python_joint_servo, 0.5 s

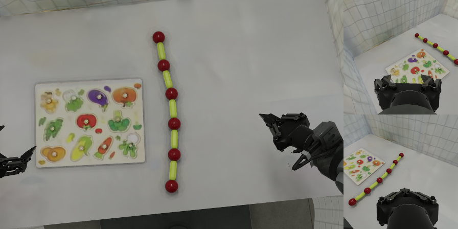R joints 49 -26 -110 140 58 -37 -4, 322 -219 205, 53 40 -75, 58 -81 -2, 0. L joints 120 -35 -77 -125 -34 37 38, 326 343 213, 53 -39 -75, -60 -80 -2, 89. Camera 155 8 1217, 19 -2 -98, -10 -100 0
right.servo_j([0.856, -0.462, -1.915, 2.446, 1.013, -0.638, -0.064])
right.gripper.move(0.000)
left.servo_j([2.096, -0.604, -1.341, -2.175, -0.598, 0.639, 0.669])
left.gripper.move(0.089)

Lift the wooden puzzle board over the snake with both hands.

right.servo_j([0.883, 0.022, -1.961, 2.360, 1.282, -0.596, 0.072])
left.servo_j([2.156, -0.314, -1.339, -1.990, -0.625, 0.531, 0.788])
